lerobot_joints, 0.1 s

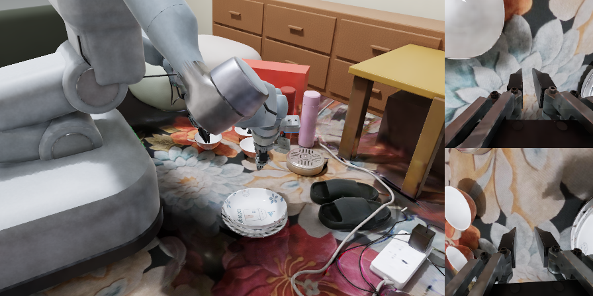R joints -45 39 -27 93 126 -21 37, 376 -174 96, 19 37 -91, -43 -80 -41, 25. L joints 49 -48 29 -100 -116 19 -46, 305 55 91, 13 -39 -91, 27 -87 41, 14. Camera -196 -949 758, 42 74 -53, 87 -49 0
{"right_j1.pos": -45.1, "right_j2.pos": 38.8, "right_j3.pos": -26.6, "right_j4.pos": 93.0, "right_j5.pos": 126.1, "right_j6.pos": -20.6, "right_j7.pos": 37.3, "right_grip.pos": 25, "left_j1.pos": 49.1, "left_j2.pos": -48.1, "left_j3.pos": 29.4, "left_j4.pos": -100.3, "left_j5.pos": -116.1, "left_j6.pos": 19.2, "left_j7.pos": -46.4, "left_grip.pos": 14}

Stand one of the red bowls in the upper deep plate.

{"right_j1.pos": -42.6, "right_j2.pos": 44.0, "right_j3.pos": -27.2, "right_j4.pos": 91.2, "right_j5.pos": 126.1, "right_j6.pos": -19.2, "right_j7.pos": 41.6, "right_grip.pos": 25, "left_j1.pos": 50.0, "left_j2.pos": -44.7, "left_j3.pos": 27.1, "left_j4.pos": -100.0, "left_j5.pos": -117.2, "left_j6.pos": 21.3, "left_j7.pos": -44.9, "left_grip.pos": 14}
